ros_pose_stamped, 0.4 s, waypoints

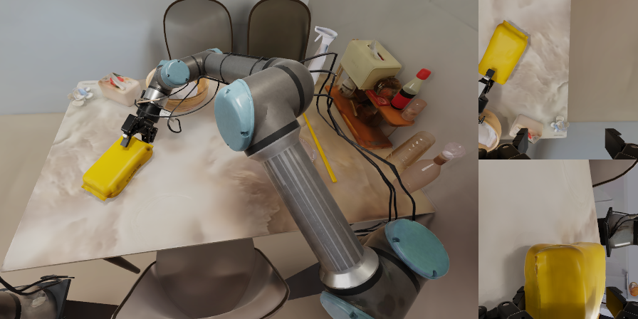R 455 227 44, -72 48 -50, -42 27 87, 88. L 375 479 421, 45 1 -89, 1 100 2, 88. Camera -50 -17 661, 56 -15 -81, -16 -98 8
right_pose: {position: {x: 0.4554, y: 0.2269, z: 0.0444}, orientation: {x: 0.411, y: -0.762, z: -0.441, w: 0.238}}
right_gripper: {position: 0.0876}
left_pose: {position: {x: 0.3747, y: 0.4786, z: 0.4209}, orientation: {x: 0.006, y: 0.972, z: 0.007, w: 0.233}}
left_gripper: {position: 0.0875}

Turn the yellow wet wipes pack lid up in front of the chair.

right_pose: {position: {x: 0.4511, y: 0.2302, z: 0.0468}, orientation: {x: 0.411, y: -0.762, z: -0.441, w: 0.236}}
